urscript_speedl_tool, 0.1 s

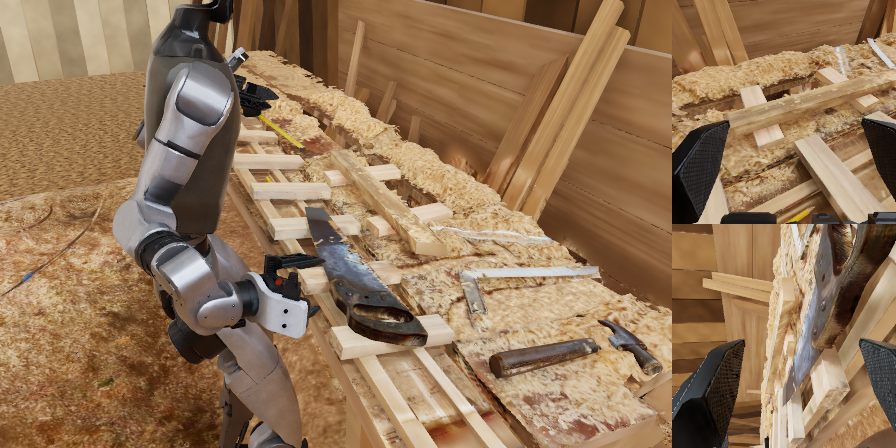R -28 467 688, 79 21 58, -11 97 -20, 68. L -141 355 1229, 96 26 -10, -9 -6 -99, 82. Camera 560, 0 47 88, 100 0 0

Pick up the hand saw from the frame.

speedl(in_tool([-0.001, 0.024, 0.007, -0.02, 0.01, 0.23]), a=5) # right
rq_move(45) # right
speedl(in_tool([0.000, 0.000, 0.000, 0.00, 0.00, 0.00]), a=5) # left
rq_move(0) # left
